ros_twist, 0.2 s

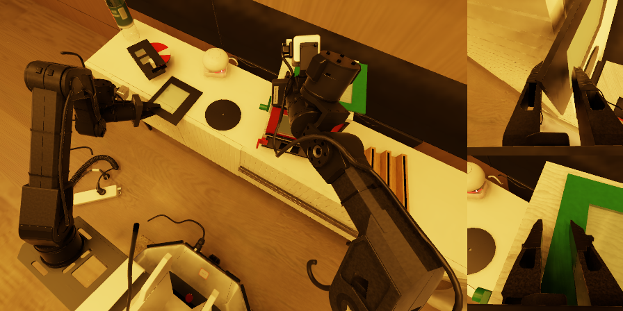R 547 40 541, 81 42 -41, 50 -86 12, 21. L 406 429 278, 77 -41 -49, 43 -23 87, 23. Camera 183 -33 919, 32 21 -92, 54 -84 0

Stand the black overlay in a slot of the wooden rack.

right_twist: {linear: {x: 0.002, y: 0.000, z: 0.001}, angular: {x: 0.01, y: -0.01, z: -0.01}}
right_gripper: {position: 0.020}
left_twist: {linear: {x: 0.000, y: -0.001, z: 0.115}, angular: {x: 0.01, y: -0.01, z: 0.03}}
left_gripper: {position: 0.000}
